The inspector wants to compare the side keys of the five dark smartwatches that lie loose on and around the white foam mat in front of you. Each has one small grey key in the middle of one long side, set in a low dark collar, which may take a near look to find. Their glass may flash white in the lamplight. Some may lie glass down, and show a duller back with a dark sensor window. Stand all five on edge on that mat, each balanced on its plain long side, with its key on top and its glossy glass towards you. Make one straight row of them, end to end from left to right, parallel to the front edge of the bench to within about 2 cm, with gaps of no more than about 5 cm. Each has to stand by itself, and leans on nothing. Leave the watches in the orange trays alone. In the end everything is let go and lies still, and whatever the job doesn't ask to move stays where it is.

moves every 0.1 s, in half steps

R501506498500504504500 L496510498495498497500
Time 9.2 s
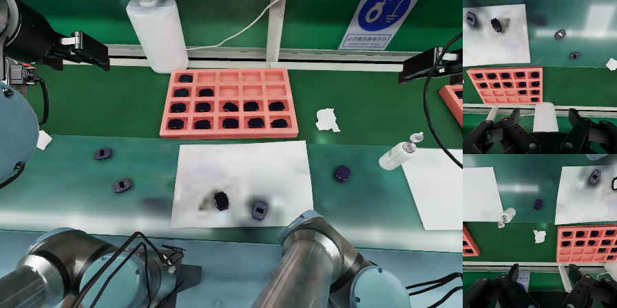C563 R589584330502588547400500505087 L428580339504587549400502505088

R501512498500510509500 L492520493490498497500
R505530496498524521500 L481552485475492491500
R506548494496536532500 L471578478465488485500
R508574489495554547500 L458620468447482480500
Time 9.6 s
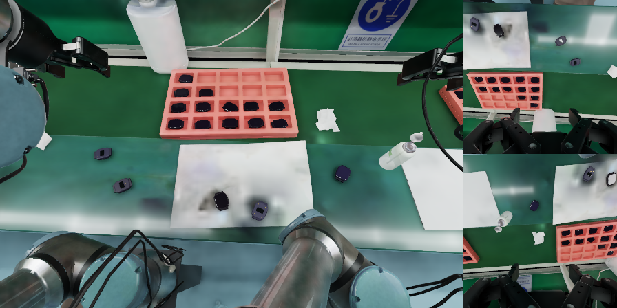C563 R589587330499589546401493513087 L426586337505591542400505502088

R512596486492568561500 L448652461434478476500
R513618484489580571500 L441680454425474475500
R514634483485588578500 L438698451418472474500
R516646483480592580500 L437708448419472477500
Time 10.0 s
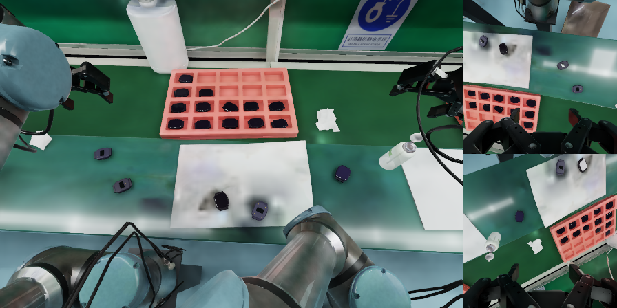C563 R591600328489589545415468543087 L420606332512598514401513489088

R517654482476594582500 L439712449418472479500
R515664481471594582500 L442714448421474482500
R515670481470594581500 L442712451423476486500
R515678481465594581500 L446712453427476488500
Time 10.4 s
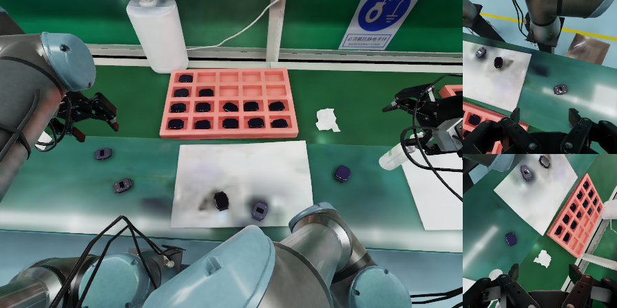C563 R593620326476587542453452574087 L413631327519597483405514474088

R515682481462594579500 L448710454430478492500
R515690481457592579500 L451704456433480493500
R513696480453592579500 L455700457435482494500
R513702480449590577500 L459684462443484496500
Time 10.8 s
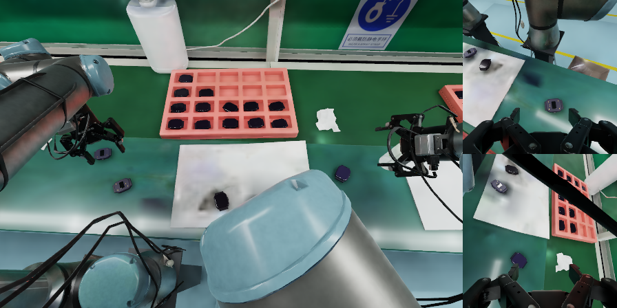C563 R595642324463584539501458591087 L407656322525588459408508462088

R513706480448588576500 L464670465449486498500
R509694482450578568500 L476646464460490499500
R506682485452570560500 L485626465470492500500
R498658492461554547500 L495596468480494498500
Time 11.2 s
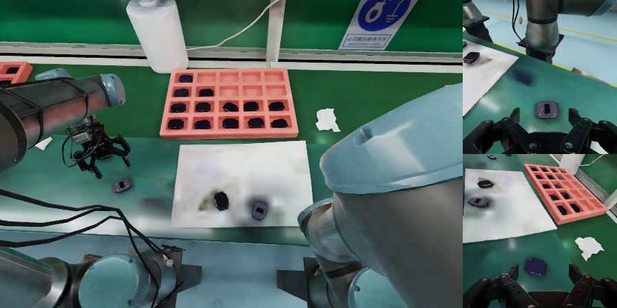C563 R597666322451579536541484590087 L403674318528579445410502457088

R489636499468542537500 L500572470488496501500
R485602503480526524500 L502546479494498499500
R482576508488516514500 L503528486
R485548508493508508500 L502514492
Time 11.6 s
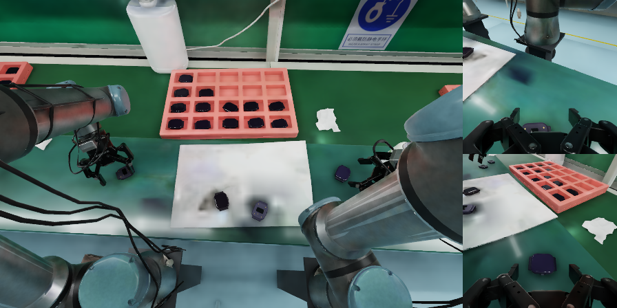C563 R595679322447577535554498584087 L404681315528577443410500456088

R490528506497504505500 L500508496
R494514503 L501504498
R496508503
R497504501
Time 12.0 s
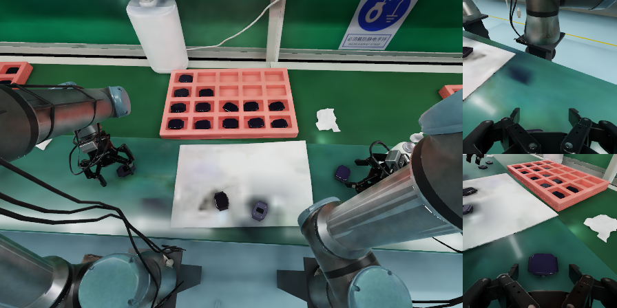C563 R594682322446576535555500584087 L404682315529577442410500456088

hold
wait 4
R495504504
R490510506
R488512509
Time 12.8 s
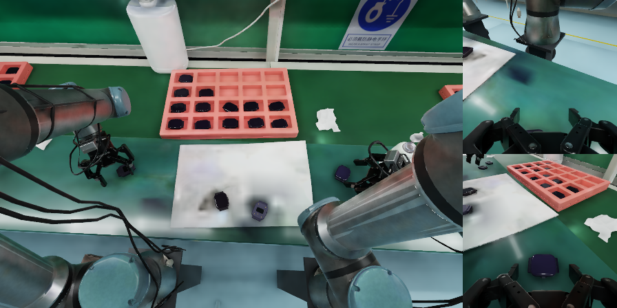C563 R594682323446576535555500584087 L404682315529577442410501456088

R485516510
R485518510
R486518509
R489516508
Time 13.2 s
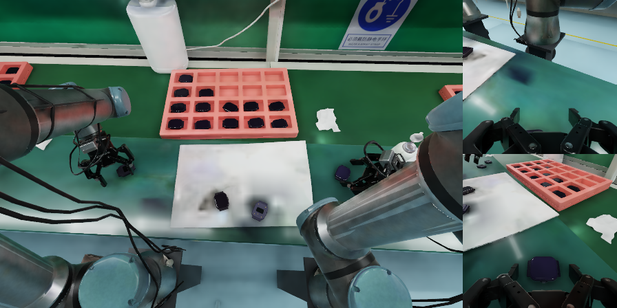C563 R592684324446576535555500584087 L404682315529576442410501456088

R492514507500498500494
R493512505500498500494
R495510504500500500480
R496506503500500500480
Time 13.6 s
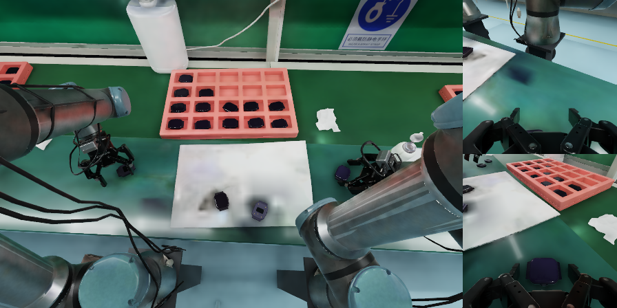C563 R591686324446576535555500584083 L404682315529576442410500456088

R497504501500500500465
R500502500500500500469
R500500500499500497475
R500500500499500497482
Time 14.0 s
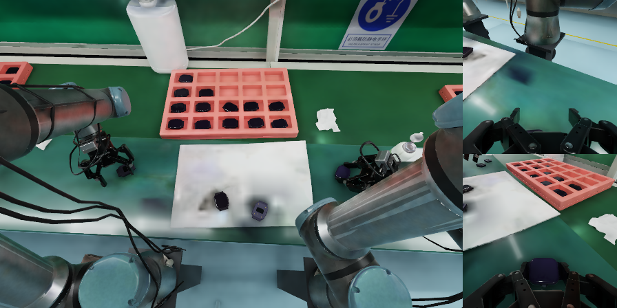C563 R591686325446576535555500584061 L404682315529576442410500456088

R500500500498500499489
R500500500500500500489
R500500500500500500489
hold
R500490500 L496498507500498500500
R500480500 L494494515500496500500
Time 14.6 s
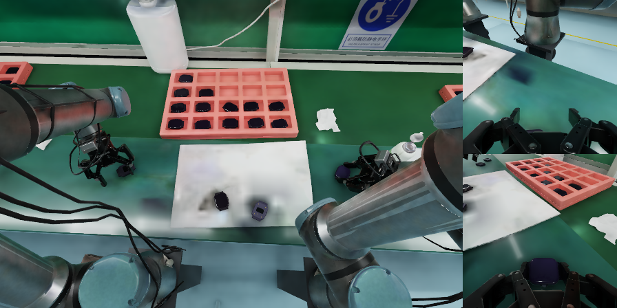C563 R591686325446577535555500584061 L404682315529577443410501456088

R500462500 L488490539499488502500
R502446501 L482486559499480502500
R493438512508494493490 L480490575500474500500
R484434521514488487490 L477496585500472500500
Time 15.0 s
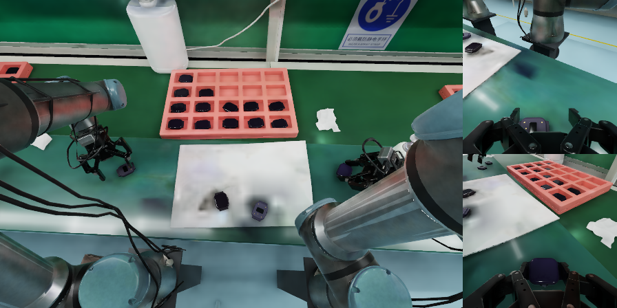C563 R590682325446577535555500584061 L402680320531577444413500451088

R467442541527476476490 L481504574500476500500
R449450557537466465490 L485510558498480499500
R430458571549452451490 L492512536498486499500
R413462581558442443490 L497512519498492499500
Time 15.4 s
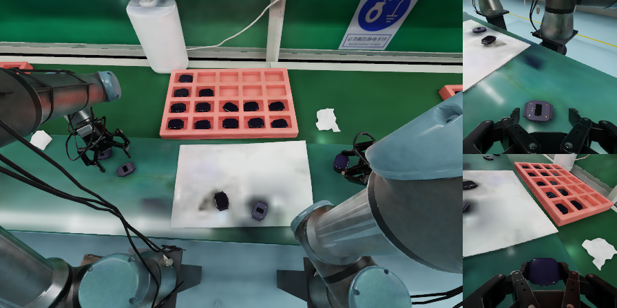C563 R585675331452578539542481589061 L400681329537577448418500443088

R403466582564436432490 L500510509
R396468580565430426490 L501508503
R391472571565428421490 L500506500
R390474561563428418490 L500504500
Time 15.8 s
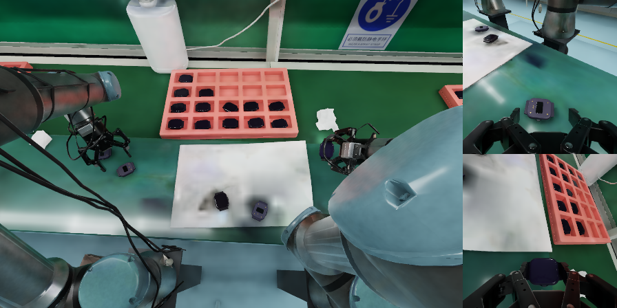C563 R573672341463579548506450587061 L400681330537577448419500442088

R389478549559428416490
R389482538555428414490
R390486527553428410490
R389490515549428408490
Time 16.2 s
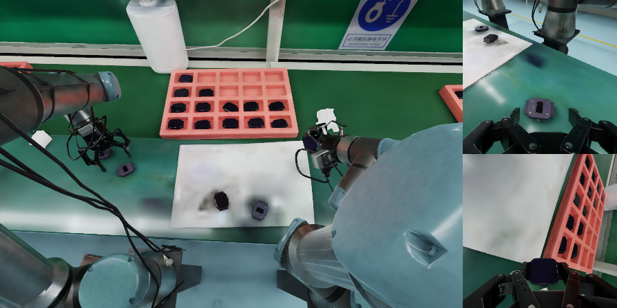C563 R562670346474578556467438571061 L400682330538577448419500442088

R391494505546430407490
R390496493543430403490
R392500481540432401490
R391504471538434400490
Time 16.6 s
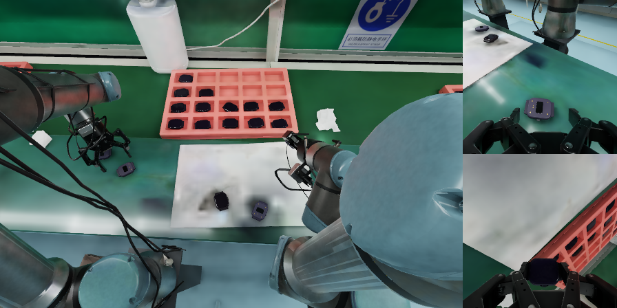C563 R547670346488574566422452540061 L400682330538576448419500441088

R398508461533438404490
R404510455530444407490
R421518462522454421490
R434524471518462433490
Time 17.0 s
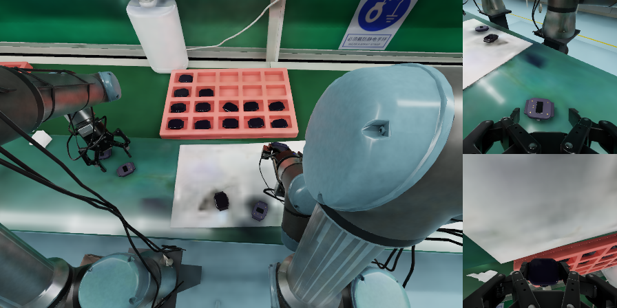C563 R535671341499568573402483514061 L400682330538576448419500441088

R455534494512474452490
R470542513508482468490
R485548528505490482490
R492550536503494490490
